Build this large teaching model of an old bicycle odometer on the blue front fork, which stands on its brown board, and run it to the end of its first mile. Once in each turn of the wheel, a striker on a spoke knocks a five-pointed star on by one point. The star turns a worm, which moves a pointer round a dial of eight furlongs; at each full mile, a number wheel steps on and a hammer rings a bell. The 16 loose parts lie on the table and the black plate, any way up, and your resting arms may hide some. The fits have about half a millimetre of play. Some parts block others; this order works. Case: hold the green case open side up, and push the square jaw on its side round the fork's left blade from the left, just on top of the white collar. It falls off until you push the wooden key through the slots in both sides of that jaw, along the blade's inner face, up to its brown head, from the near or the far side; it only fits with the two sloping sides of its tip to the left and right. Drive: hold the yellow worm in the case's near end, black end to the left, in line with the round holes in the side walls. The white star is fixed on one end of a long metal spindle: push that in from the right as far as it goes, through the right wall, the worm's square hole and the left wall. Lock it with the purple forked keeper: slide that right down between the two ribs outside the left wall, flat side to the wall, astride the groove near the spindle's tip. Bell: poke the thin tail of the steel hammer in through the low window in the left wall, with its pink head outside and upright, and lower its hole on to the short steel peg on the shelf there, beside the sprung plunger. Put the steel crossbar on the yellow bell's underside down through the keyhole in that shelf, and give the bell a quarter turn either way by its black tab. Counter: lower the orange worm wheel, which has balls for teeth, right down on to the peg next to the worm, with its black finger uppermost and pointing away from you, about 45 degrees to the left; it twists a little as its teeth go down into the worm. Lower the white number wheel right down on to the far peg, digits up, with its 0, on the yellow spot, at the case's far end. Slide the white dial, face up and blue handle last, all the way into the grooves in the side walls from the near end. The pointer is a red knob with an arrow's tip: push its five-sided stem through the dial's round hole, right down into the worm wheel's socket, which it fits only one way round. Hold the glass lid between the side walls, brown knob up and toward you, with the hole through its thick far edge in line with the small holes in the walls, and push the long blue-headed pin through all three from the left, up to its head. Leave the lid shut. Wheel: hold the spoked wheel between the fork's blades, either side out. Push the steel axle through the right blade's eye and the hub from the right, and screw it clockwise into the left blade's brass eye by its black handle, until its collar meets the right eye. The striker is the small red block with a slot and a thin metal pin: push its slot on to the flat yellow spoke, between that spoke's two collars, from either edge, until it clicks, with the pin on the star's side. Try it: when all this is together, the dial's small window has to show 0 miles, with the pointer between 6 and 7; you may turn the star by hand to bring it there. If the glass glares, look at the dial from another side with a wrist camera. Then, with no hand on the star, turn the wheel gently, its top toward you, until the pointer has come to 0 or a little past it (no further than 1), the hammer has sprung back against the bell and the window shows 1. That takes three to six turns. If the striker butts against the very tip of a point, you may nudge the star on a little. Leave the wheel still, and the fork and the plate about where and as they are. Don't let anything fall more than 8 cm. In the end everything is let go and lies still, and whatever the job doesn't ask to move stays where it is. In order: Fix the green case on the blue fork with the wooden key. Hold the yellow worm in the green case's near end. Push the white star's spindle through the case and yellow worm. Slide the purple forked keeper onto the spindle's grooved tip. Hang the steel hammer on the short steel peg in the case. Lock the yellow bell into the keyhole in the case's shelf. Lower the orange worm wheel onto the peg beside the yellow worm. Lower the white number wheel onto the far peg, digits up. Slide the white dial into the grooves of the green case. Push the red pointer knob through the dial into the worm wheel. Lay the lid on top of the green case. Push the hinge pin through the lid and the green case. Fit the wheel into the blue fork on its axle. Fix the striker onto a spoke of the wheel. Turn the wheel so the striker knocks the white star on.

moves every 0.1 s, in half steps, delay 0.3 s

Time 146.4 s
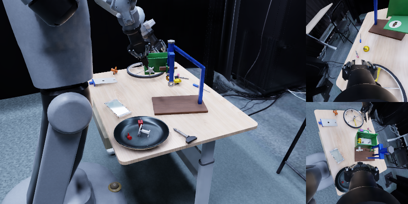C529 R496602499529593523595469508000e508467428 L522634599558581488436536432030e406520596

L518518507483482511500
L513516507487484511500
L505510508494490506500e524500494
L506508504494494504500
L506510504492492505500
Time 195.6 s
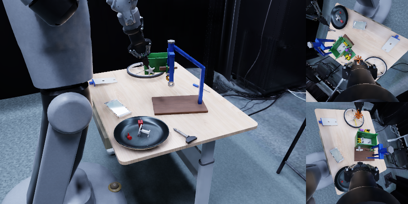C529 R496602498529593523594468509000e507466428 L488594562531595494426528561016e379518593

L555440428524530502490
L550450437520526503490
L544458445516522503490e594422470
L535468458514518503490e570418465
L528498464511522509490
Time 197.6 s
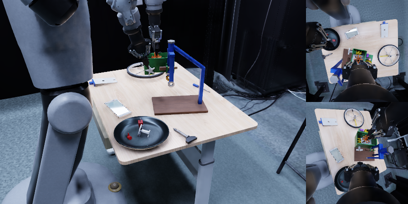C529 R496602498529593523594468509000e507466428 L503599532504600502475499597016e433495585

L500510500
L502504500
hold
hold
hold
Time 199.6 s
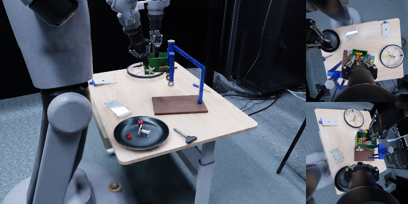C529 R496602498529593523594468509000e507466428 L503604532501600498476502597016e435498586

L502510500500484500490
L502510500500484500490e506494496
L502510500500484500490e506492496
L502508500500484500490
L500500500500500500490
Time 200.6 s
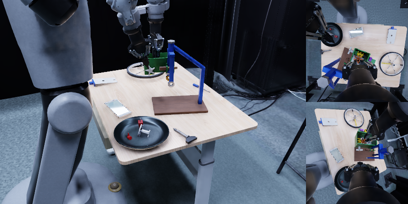C529 R496602498529593523594468509000e507466428 L503608532501600498457502590016e436498585

L500500500500500500514
L500500500500500500513
L500500500500500500510
hold
hold
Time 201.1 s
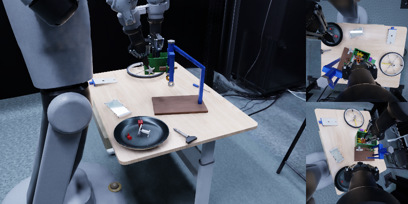C529 R496602498529593523594468509000e507466428 L503608532501600498456502590021e436498585

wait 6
R499516484502484502533
R500532466504468506533
R496544446501468510526
R498544446501468510508
R499542450503468510500e503502454
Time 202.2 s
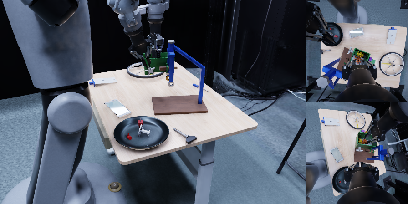C529 R497603498526592528593468518017e508467425 L503608532501600498456502590027e436498585

R499542450503468510500e498498464
R505538450503466508500
R507538451503468508500
R509538451502470506500
R507540453503468508500
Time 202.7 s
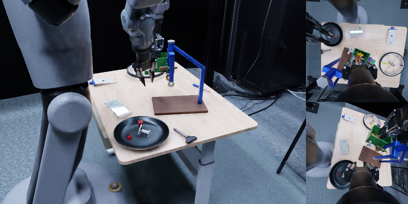C529 R496613486507593537584474547033e512471410 L503608532501600498456502590027e436498585

R507542453503468508500
R511540453502468506500e514530475
R509540453503468508500e516534475
R509540455505468508500
R511542453502468506500
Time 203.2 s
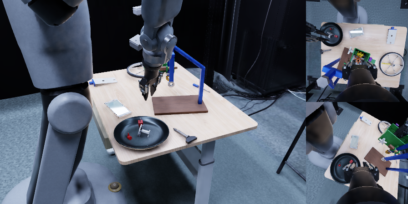C529 R496623475489591540566477571033e514475404 L503608532501600498456502590027e436498585

R509542453502468506500
R508524473500482504500
R508522475500484504500
R504522474502478504500e511528491
R508528469500480504500e511530489
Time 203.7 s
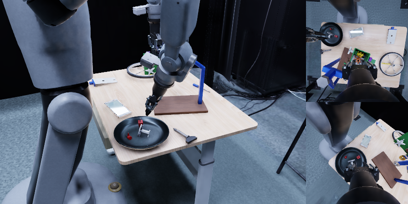C529 R496632464471589537544478587033e518482401 L503608532501600498456502590027e436498585

R505514488502490504500
R505512492502492502500
R503512488502488502500
R503512488500490502500
R503510490500492500500
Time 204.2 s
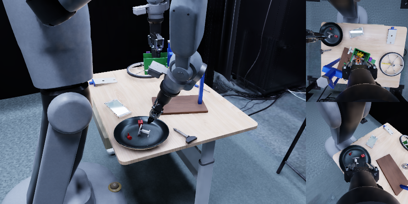C529 R497637459463587533531478593033e520488400 L503608532501600498456502590027e436498585

R501510490500492500500
R501508492502494502500
R503508492502494502500
R503510492500494502500
R502508494
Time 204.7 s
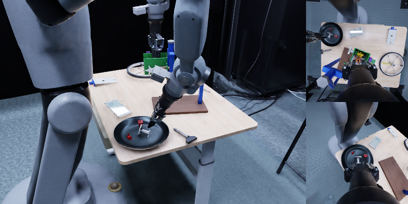C529 R497639456459586530523477595033e521490400 L503608532501600498456502590027e436498585

R502504498e501508488
Re499506488
hold
hold
hold
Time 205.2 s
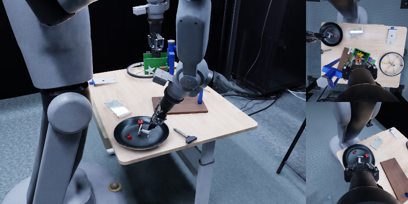C529 R497640454457585529520477595033e522492400 L503608532501600498456502590027e436498585

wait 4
R492516505
R487528509
R483528511498500502500
R489522509
R494512506e504516496
R494510504e503516492
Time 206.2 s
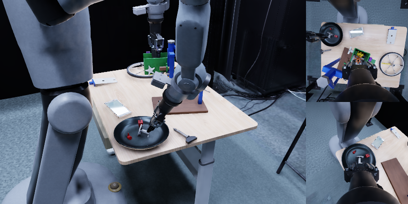C529 R495644456457586529520478595033e523495401 L503608532501600498456502590027e436498585

R494510506
R492510505
R494510504
R496510504
R496510504
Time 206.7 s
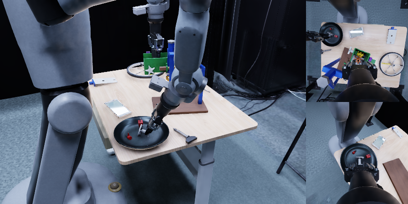C529 R493648457457586528520478596033e524499402 L503608532501600498456502590027e436498585

R496508504
R496504504
hold
R500500502500500500473
R500500502500502500473
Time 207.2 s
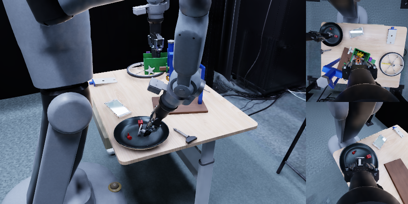C529 R492650457457586528520479596033e525501403 L503608532501600498456502590027e436498585

R500500502500502500483
R498500500500500502494
R498498500500500502494
R500498500500500500494
hold
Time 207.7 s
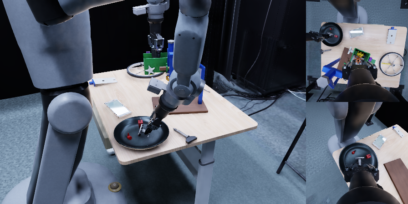C529 R492650458457586529521478595014e525501403 L503608532501600498456502590027e436498585

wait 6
R500468500502502500490 L500468500
R500434500 L500434502
R510432501510514499490 L505416486496498496532
R516446501520524497490e467478394 L504420470490496495532
R514468493518526497490e469500396 L505434458487496493522
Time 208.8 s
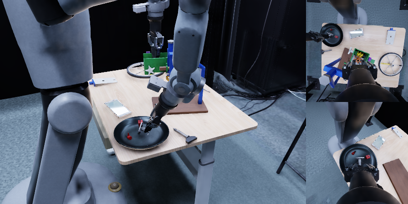C529 R493646458457586529521478595014e523499400 L502604532500600498456502590027e435496585

R510480501516522499490 L507446451486496493506e482474497
R510486501516520499490 L504450446484496493500e484476497
R508492499510512499490 L502470470492496495500
R506490500508512499490 L502470468490496495500
R512486503514516497490 L503458454486494493500
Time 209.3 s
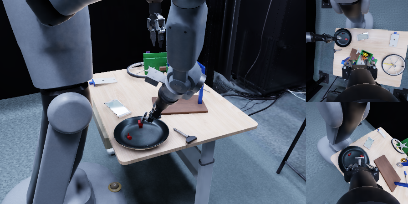C529 R496635458466581548537464586014e516494381 L504586522506599487453514587058e429489585

R512486499514520497490 L509448447483494491500
R506492500508514499490 L502470466490498497500
R506488502510512499490e477512457 L504474466490496495500
R512482503514516497490 L507468447484494493500
R512480503516520497490 L506460437481494491500
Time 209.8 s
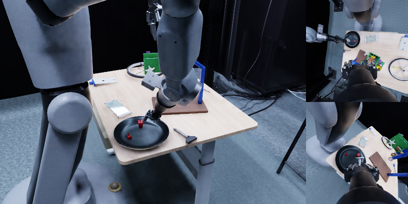C529 R499633458475576560548456576014e511496369 L505576512512596476450527583058e426487585

R506488504510512499490 L502478464490496495500
R506488502510512499490 L503488458487498493500
R512478505516518497490 L508490437479494491500
R510478503516520497490 L504494432479494491500
R510476505516518497490 L502502432479494491500e506508502
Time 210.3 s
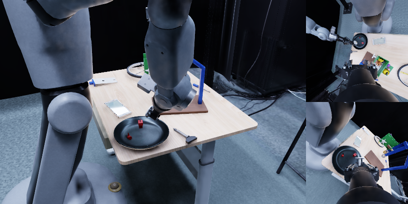C529 R502629458485570570556447564014e504500358 L507569500519592465449540576058e425487585

R511472507518518497490e444534442 L501512430479494491500e510510501
R511472507516520497490e436540440 L500520432480494493500
R511472507516520497490 L499520430480494493500
R511470509518518497490 L501520430479494491500
R513472507518518497490 L499518428479494491500
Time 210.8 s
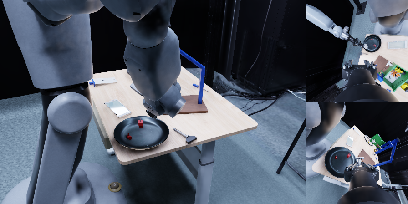C529 R505623459500559581563437545014e493506346 L511568483530581449448559562058e427490586

R514464507520522495490e452528469 L495512458488498497500
R516458507524526494490e471516482 L491506487
R514452507526528494490
R512456503524526496490
R512452503526526496490
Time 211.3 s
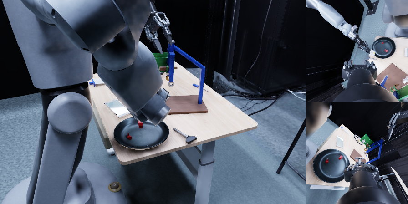C529 R509614461519544588567428521014e481514337 L511571469537570439450570550058e433496586

R516448501526528494490e461538481
R516444499526528494490e422556469
R516440499526526494490
R519448489522526495490
R514454495520522495490e391570487
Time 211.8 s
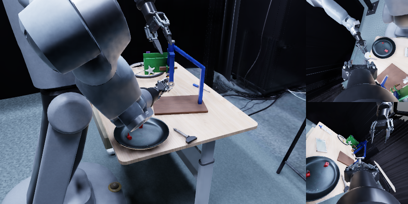C529 R514601462543521588563424487014e472521333 L511571469537570439450570550058e433496586

R512460499518518495490e391572493
R512474497510510497490
R508480499506506498490
R506480498508508497490e436540506
R506480498510510497490e422548509
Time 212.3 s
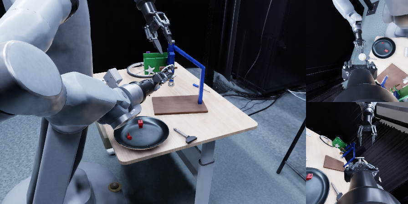C529 R517589461559504580555425463014e447538329 L511571469537570439450570550058e433496586

R508482495508508499490
R504486500506506500490
R504488500506506498490e453530511
R504488500506504498490e445532516
R508486495504506500490
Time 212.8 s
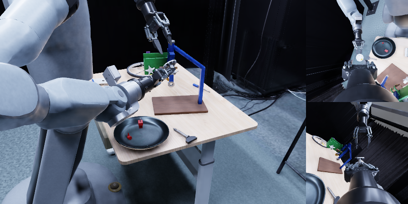C529 R519585460564498576551427455014e436544330 L511571468537570439450570550058e433496586

R506488498504504498490
R500494500e476514508
Re478510507
R502502496
hold
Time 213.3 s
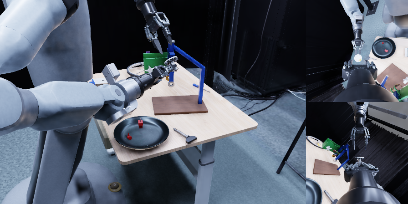C529 R519582460567494574548428450014e429550332 L511571468537570439450570550059e433496586

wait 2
L505512490
L511522479
L513526481500498500500
L513520487
L508512493
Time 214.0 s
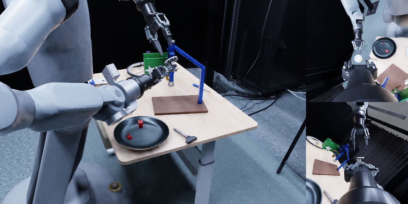C529 R519582460567494574548428450014e427551333 L512573467537570439450571550059e434496585

L508510495
L510512495
L510512495
L510512495
L510512495
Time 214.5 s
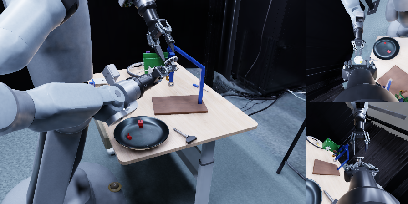C529 R519582460567494574548428450014e427551333 L513576463538569439450571550059e440498583

L508512495
L508508499
L506504502
L504502502
L504502502500498500476
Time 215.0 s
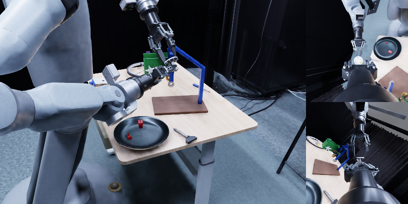C529 R519582460567494574548428450014e427551333 L515579461538570439450571550059e443499582

L504502502500498500476
L502502502500498500483
L502500502500500500488
L502500502500500500488
L502500502500500500488
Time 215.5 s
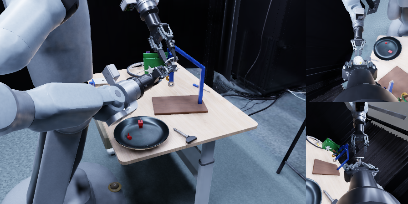C529 R520582460567494574548428450014e427551333 L515579461538570439450571550048e443499582

hold
hold
hold
hold
R500500500500500502514
R500500500500500502512
R500498500500500500509
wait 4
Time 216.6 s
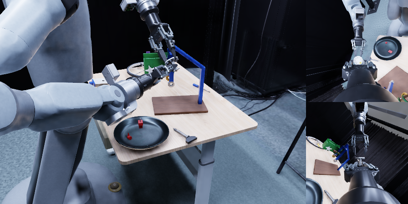C529 R519583460567494574549429450024e426550333 L515579462538570439450571549047e443499582

R491500487
R480500475
R476504476
R487502487e470490504
R489502491e468496506
R489500487
R489500487
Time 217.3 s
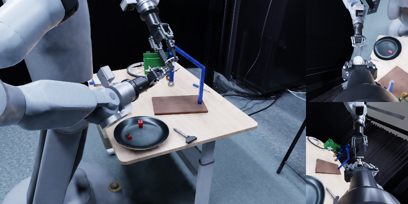C529 R516583456567494574549428450024e424545332 L515579462538570439450571549047e443499582

R491500489
R493500490
R493500490
R493500490e480494503
R493500490e480494503
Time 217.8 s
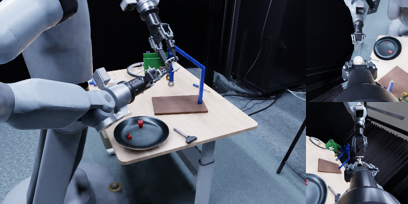C529 R513583454567494574549428450024e419543332 L515579462538570439450571549047e443499582

R496502494
hold
hold
hold
L507488514509502487490
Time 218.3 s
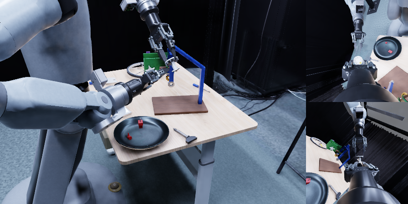C529 R512583452567494574549428450024e417541332 L515579462538570439450571549047e443498582

L512478529518502475490
L508474532522504470490
L504478532522506470490
L504476532522506470490
L504476532522506472490
L504476534522508472490
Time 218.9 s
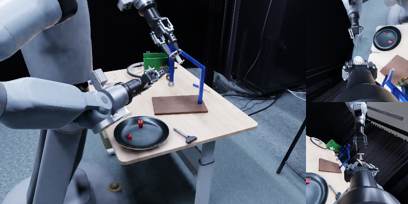C529 R512583452567494574549428450024e417541332 L519574468550569447464572560047e439493582

L504476538522508472490
L501476542522510474490e458468503
L497476544522512476490e448468503
L491476549525518482490
L487478553525522486490
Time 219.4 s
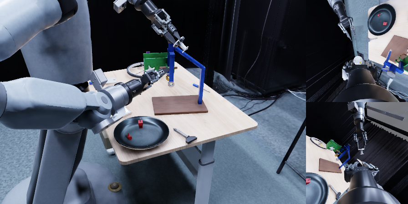C529 R512583452567494574549428450024e417541332 L522567478565563458488564576047e431487583

L488476559523524490490
L482480559524526498490
L484478561524526500490
L484480563522526503490
L482480563520526505490
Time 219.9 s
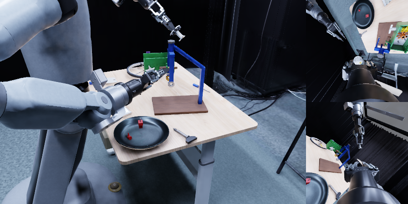C529 R512583452567494574549428450024e417541332 L519561491565563458513545588047e414482586

L482478563522526505490
L482482561522526507490
L484484561522526507490e481474487
L486490561522526507490e490448473
L486500561525524508490
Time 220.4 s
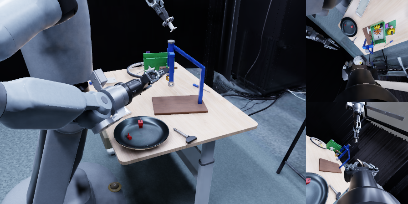C529 R512583452567494574549428450024e417541332 L513556506551575458536526590047e401482587

L486516561525522512490
L488526559527522512490e527434452
L495546550525516514490e547442453
L501558540523514517490
L498550528517510515490
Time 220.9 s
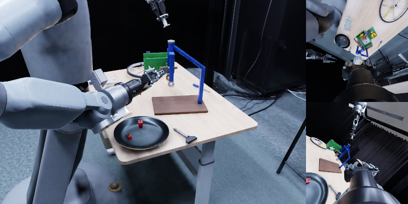C529 R512583452567494574549428450024e417541332 L508556521535587465556510582047e401469579

L503552518513504511490e557462452
L507564514513502513490e574456437
L505572516517500515490
L505548510511500509490
L504548506509500509490e561480446
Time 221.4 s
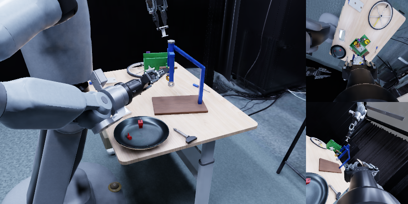C529 R512583452567494574549428450024e417541332 L509570529521595478564504577047e415459568

L509562509511500511490e579478427
L505570512515500515490
L505548510509500509490
L506538506507500508490
L506538506507500508490e548504461
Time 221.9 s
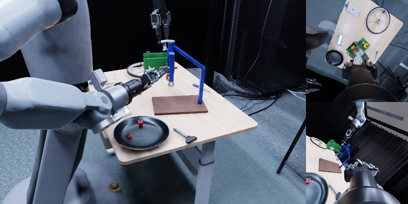C529 R512583452567494574549428450024e417541332 L511585531511599488564502577047e433454554

L502536504507500508490e543504459
L503528508506500506490
L500524506504500504490
L500520504504500504490
L500518502
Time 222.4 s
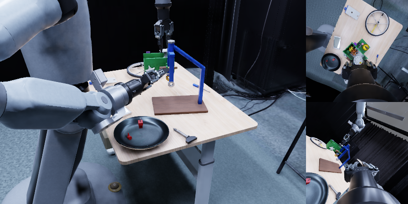C529 R512583452567494574549428450024e417541332 L512594532505600495564501577047e445456547

L500516502502500504490
L500516502502500504490
L500516502504500504490
L498516502
L496516502
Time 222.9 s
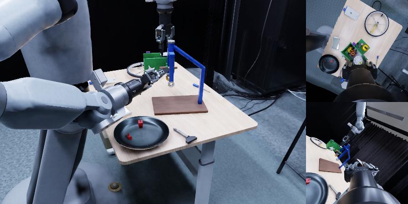C529 R512583452567494574549428450024e417541332 L513599533503600497564500577047e449458545

L494514502
L494514502
L494514502
L494514502
L492514505
L492514505
L492514505
R518494525493496513476 L492514505
R535488548486490525476 L492514505
R521470541491490513486 L492514505
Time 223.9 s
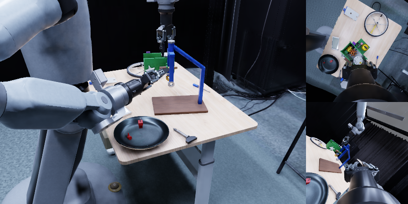C529 R512583452567494574549428450024e418541332 L514599533502600498564500577047e451459544

R521472541491490513500 L492514505
R533486550486490527500 L492514505
R523472541493490513500 L492514505
R519472541493490513500 L492514505
R531486550486488527500 L492514505
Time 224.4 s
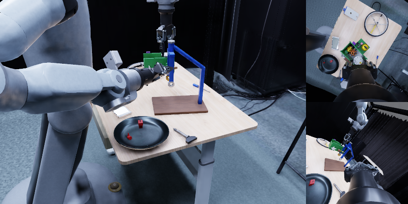C529 R519583460562515577565435460000e430539329 L514599533502600498564500577047e451459544

R523472541491490513500e594480500 L492514505
R521476539489492511500e609452507 L492514505
R521492549482490525500 L492514505
R520486557477488522500 L492514505
R515496551473490518500 L492514505
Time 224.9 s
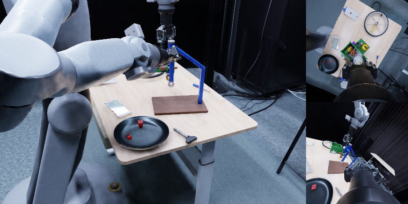C529 R525579471552533579579445471000e454533331 L514599533502600498564500577047e451459544

R495514550467490518500 L492514505
R483518551467492516500 L492514505
R463530543467494512500e577428605 L490514505
R452534537466496508500e567444610 L490512505
R460526525478498505500 L490512503
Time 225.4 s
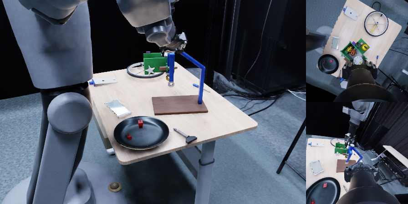C529 R527580484536560572591460488000e492494350 L514599533502600498564500577047e451459544

R459524523480498501500 L490514503
R447538518474500504500 L490514505
R445534522476496502500e528446622 L490512505
R447534520476498502500e517444633 L490512503
R451532519474498500500 L490514503
